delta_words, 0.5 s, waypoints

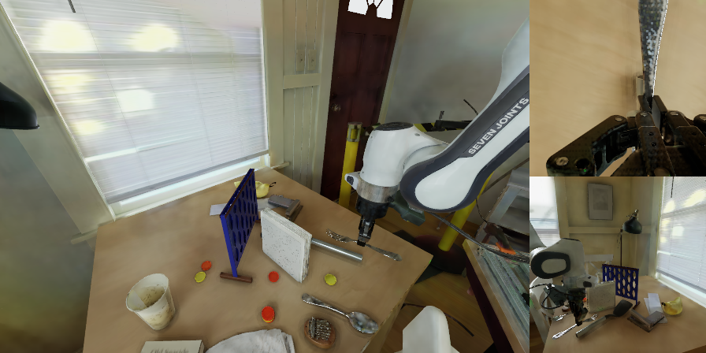R 262 459 417, -2 100 1, -50 0 -87, 9. Camera 537, -3 47 88, 100 6 0

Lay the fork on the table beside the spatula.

R right 14 down 47 away 51 tipnear 1 cw 22 tipright 1 close 9
